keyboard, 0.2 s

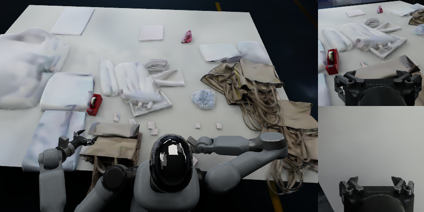R 223 1280 427, -23 96 17, 59 0 81, 85. L -411 1022 465, 33 58 75, 92 0 -40, 102. Camera 1343, 1 84 55, 100 -2 0

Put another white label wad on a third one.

R> d21 f1 s20 e4 l1
